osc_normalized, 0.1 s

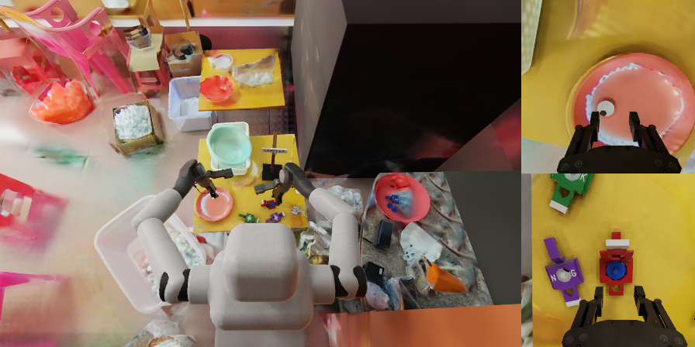R 457 -79 58, -5 22 -97, 98 18 -1, 38. L 498 225 81, 5 -19 -98, -95 -31 1, 36. Camera -83 4 1414, 46 -1 -89, -2 -100 0

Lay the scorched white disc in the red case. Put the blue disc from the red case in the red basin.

[0.000, 0.000, 0.000, 0.000, 0.000, 0.000, -0.06, 0.006, 0.008, -0.018, -0.002, -0.004, 0.003, -0.02]
